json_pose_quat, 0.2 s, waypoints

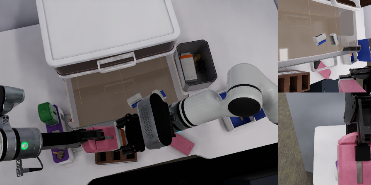R 259 54 259, 1 71 -70, 100 -1 0, 44. L 263 110 311, -1 -71 -71, -1 -71 71, 33. Camera 159 27 978, 27 -6 -96, -21 -98 0
{"right": {"position": [0.259, 0.054, 0.259], "rotation": [0.269, -0.656, -0.649, -0.274], "gripper": 0.044}, "left": {"position": [0.263, 0.110, 0.311], "rotation": [0.382, 0.924, -0.008, -0.001], "gripper": 0.033}}

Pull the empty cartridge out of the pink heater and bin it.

{"right": {"gripper": 0.000}, "left": {"position": [0.263, 0.112, 0.316], "rotation": [0.378, 0.926, -0.007, -0.001], "gripper": 0.001}}
